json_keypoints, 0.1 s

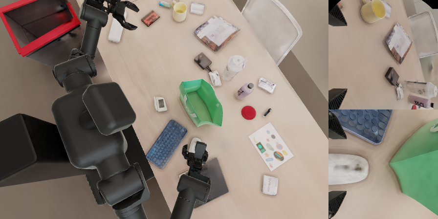R 355 -228 54, 34 42 -84, 76 -65 -1, 91. L 381 549 218, 72 -39 -58, -50 -87 -3, 108. Camera 160 -222 1215, 11 23 -97, 90 -44 0
{"right": {"points": [313.3, -279.0, 155.1, 312.4, -192.5, 55.2, 396.8, -264.2, 53.7]}, "left": {"points": [294.7, 595.8, 287.4, 348.8, 493.9, 215.4, 412.4, 604.9, 219.8]}}

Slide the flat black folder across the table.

{"right": {"points": [320.6, -295.1, 193.3, 328.6, -208.9, 93.2, 405.6, -289.5, 92.0]}}
